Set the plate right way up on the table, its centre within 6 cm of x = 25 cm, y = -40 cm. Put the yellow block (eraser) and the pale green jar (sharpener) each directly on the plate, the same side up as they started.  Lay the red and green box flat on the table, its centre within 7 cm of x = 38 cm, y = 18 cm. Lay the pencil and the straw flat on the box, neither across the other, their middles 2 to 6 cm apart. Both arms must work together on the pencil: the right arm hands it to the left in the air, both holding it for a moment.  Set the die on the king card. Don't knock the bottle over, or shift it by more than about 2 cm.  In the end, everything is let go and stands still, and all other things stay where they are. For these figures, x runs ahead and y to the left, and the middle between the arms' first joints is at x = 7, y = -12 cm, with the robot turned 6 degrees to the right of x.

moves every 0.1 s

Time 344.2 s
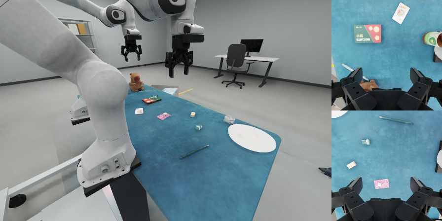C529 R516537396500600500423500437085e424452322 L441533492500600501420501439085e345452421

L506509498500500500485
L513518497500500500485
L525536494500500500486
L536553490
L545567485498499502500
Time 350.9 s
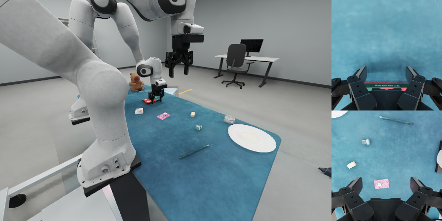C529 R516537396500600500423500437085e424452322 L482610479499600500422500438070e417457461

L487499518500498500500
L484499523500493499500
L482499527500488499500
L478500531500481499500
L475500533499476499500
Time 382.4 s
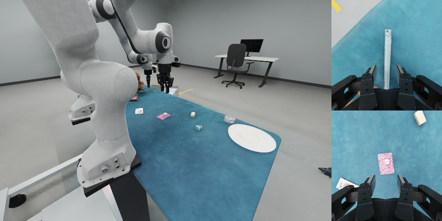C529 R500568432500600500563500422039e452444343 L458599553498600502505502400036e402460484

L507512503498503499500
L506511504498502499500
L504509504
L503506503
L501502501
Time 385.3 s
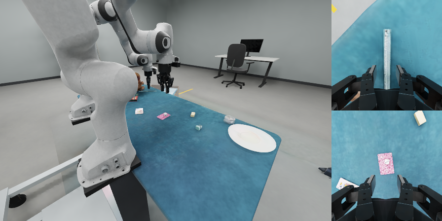C529 R500568432500600500563500422039e452444343 L458603553498600499503499400036e402462487

L501515504
L503517504
L504518505
L504519505
L505520505
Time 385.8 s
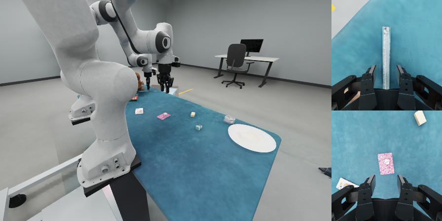C529 R500568432500600500563500422039e452444343 L457605552498600499503499400036e403463488

L505519506
L505519506
L505519507
L505519507
L506519507
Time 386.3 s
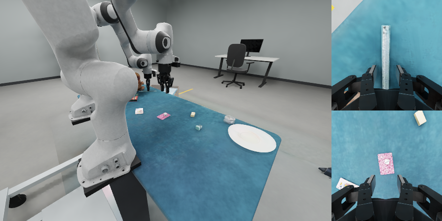C529 R500568432500600500563500422039e452444343 L457608552498600499504499400036e404465489

L506518507
L506518508
L506518508
L506518509
L507518509
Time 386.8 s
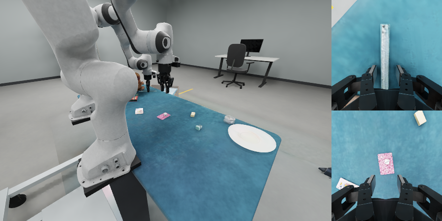C529 R500568432500600500563500422039e452444343 L457611551499600499504499400036e404466490

L507518509
L500500500500500500500
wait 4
L500500500
L500499500
L500499500500500500464
L500499500500500500464
L500499500500500500466
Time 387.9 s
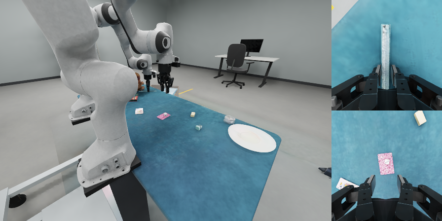C529 R500568432500600500563500422039e452444343 L457610552499600499504499400012e404466490

L500500499500500500481
L500500499500500500494
L500500499500500500494
L500500499500500500495
hold
hold
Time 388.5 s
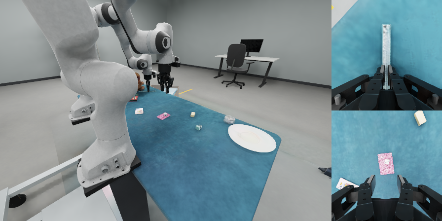C529 R500568432500600500563500422039e452444343 L457610551499600499504499400005e404465490

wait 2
L501488496
L502476490
L500459478
L497445469
L486451462500487500495
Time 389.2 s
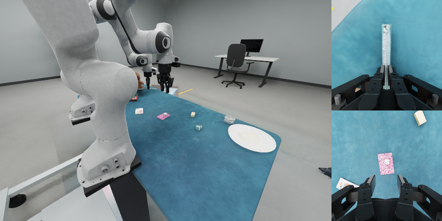C529 R500568432500600500563500422039e452444343 L457601546498600499504499400005e401460484

L476461460500473499495
L467477459500460499495
L464489460500453498495
L464495462501449498495
L466497466502447497495
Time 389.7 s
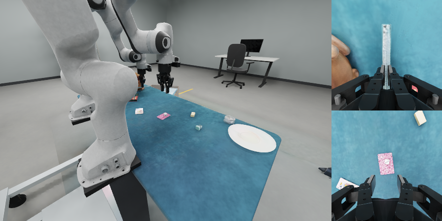C529 R500568432500600500563500422039e452444343 L444594532496600498554501416005e393450469

L467497467502446497495
L468496468502446496495
L468495468503446496495
L469495469503446496495
L469498469503447496495
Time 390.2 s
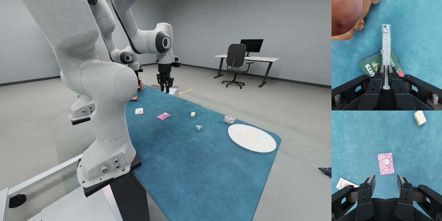C529 R500568432500600500563500422039e452444343 L429594519496600498596503471005e387446459

L470501470503448496495
L477513477503464496495
L483523484502479496495
L491525494502490496495
L498524501501495497495
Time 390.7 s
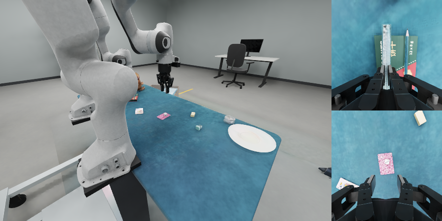C529 R500568432500600500563500422039e452444343 L420599510498600499600502506005e384445455

L503522506500497497495
L505521509500498498495
L506517510
L506512511
L506508512
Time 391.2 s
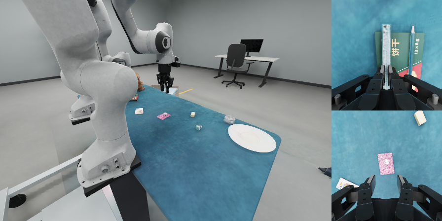C529 R500568432500600500563500422039e452444343 L420604508498600499600502507005e387446460

L507506513
L507505513
L507505513
L506506510
L505505506
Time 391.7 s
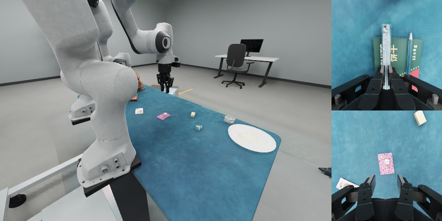C529 R500568432500600500563500422039e452444343 L420604511499600500600501508005e388447462

L504504502
L503502499
hold
L499498499
L498497500
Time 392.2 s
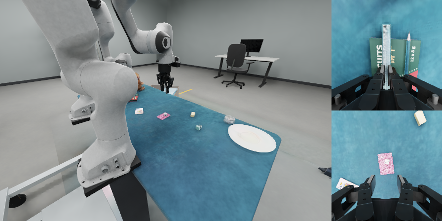C529 R500568432500600500563500422039e452444343 L422606511500600499600500509005e390448464

L498497500
L499497500
L499497499
L499497499
L499497499
L499497499
L499497499
L499497499
L499498499
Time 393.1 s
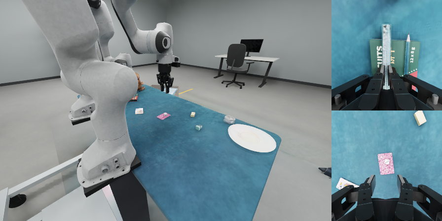C529 R500568432500600500563500422039e452444343 L422605512500600500600500508005e389448464

L498499498
L498499498
L498500498
hold
hold
